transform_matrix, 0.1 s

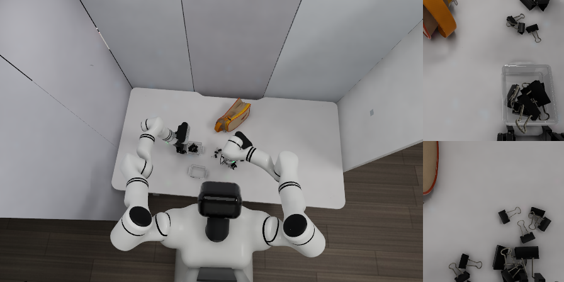R 307 -58 31, 0 0 -100, -74 -68 0, 13. L 393 174 17, 0 -33 -94, -100 8 -2, 39. Camera 15 12 1276, 32 2 -95, 4 -100 0
right matrix: 0.677 -0.736 0.002 0.307 -0.736 -0.677 -0.002 -0.058 0.002 0.000 -1.000 0.031; gripper: 0.013
left matrix: -0.081 -0.997 -0.004 0.393 -0.940 0.078 -0.333 0.174 0.332 -0.023 -0.943 0.017; gripper: 0.039

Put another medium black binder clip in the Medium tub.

right matrix: 0.679 -0.734 0.002 0.307 -0.734 -0.679 -0.001 -0.055 0.003 -0.001 -1.000 0.042; gripper: 0.000
left matrix: -0.083 -0.997 -0.002 0.393 -0.939 0.079 -0.333 0.174 0.332 -0.025 -0.943 0.017; gripper: 0.000
